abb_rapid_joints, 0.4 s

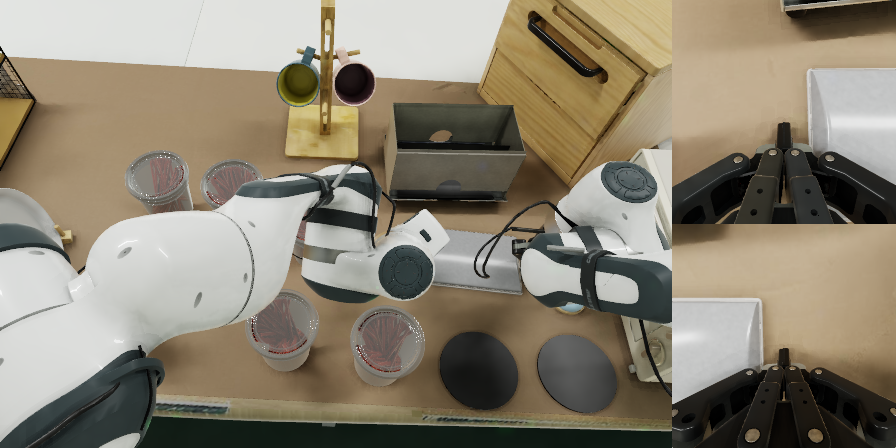R joints 18 -6 -19 -153 -9 156 11, 459 -386 14, 17 -3 -99, -7 -100 2, 0. L joints -60 23 8 -115 52 153 -90, 476 -104 15, 56 -4 -82, -7 -100 -1, 0. Camera 2 6 857, 53 -1 -85, 3 -100 4
T_ROB_R: MoveAbsJ [17.6,-6.1,-19.3,-152.6,-8.5,155.5,11.2], vmax, fine, tool0;
T_ROB_R: g_MoveTo 0.4;
T_ROB_L: MoveAbsJ [-60.4,23.1,7.7,-115.3,52.0,153.1,-90.4], vmax, fine, tool0;
T_ROB_L: g_MoveTo 0.2;

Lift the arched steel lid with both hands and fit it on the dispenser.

T_ROB_R: MoveAbsJ [18.6,-6.0,-19.0,-153.1,-6.3,156.0,11.1], vmax, fine, tool0;
T_ROB_R: g_MoveTo 0.0;
T_ROB_L: MoveAbsJ [-60.9,24.4,7.6,-113.6,51.8,152.5,-90.8], vmax, fine, tool0;
T_ROB_L: g_MoveTo 0.3;
